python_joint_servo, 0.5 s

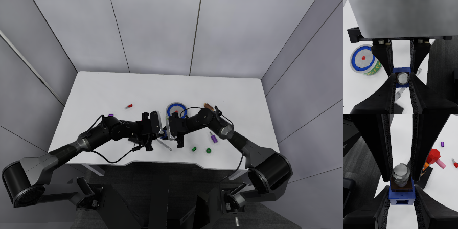R joints 33 89 -61 50 51 -100, 229 -4 205, 0 70 -71, 97 19 18, 29. L joints -46 75 -59 -19 38 48, 215 17 250, 27 -60 -75, -96 -19 -20, 16. Camera -89 -22 936, 50 -1 -87, 2 -100 2
right.servo_j([0.576, 1.561, -1.059, 0.878, 0.888, -1.745])
right.gripper.move(0.029)
left.servo_j([-0.810, 1.309, -1.022, -0.325, 0.669, 0.831])
left.gripper.move(0.016)

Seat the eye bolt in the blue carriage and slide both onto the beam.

right.servo_j([0.579, 1.555, -1.054, 0.887, 0.880, -1.748])
right.gripper.move(0.000)
left.servo_j([-0.752, 1.301, -0.984, -0.462, 0.653, 0.984])
left.gripper.move(0.000)
